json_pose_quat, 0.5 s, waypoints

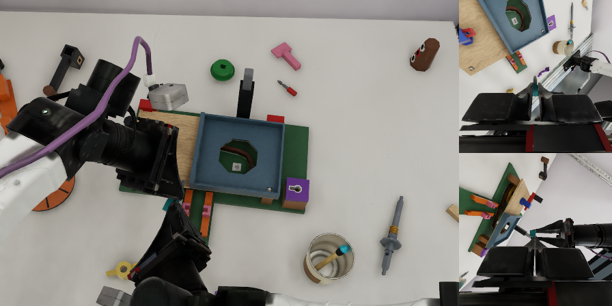R 221 76 189, 83 40 -40, 15 52 84, 0. L 259 75 189, 12 -63 -77, -43 -73 53, 12. Camera -12 22 863, 44 -4 -90, -1 -100 4
{"right": {"position": [0.221, 0.076, 0.189], "rotation": [0.381, 0.290, 0.784, 0.395], "gripper": 0.000}, "left": {"position": [0.259, 0.075, 0.189], "rotation": [0.314, 0.922, -0.187, 0.129], "gripper": 0.012}}

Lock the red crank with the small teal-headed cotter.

{"right": {"position": [0.211, 0.077, 0.186], "rotation": [0.373, 0.284, 0.791, 0.392], "gripper": 0.037}, "left": {"position": [0.255, 0.074, 0.191], "rotation": [0.318, 0.922, -0.182, 0.125], "gripper": 0.000}}
